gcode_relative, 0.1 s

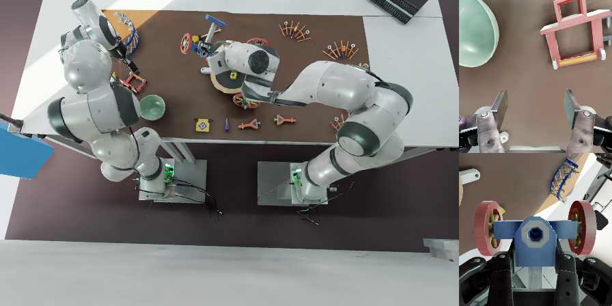R 428 131 330, 59 57 -58, -13 77 63, 41. L 436 487 154, -8 -19 -98, 72 67 -19, 66. Camera -219 11 1142, 25 1 -97, 3 -100 0

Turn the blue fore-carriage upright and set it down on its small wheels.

T1 G91 G1 X0.0 Y0.0 Z0.0 A0.0 B0.0 C0.0 S0.3
T2 G91 G1 X-0.5 Y4.2 Z2.0 A1.4 B0.5 C0.8 S65.7
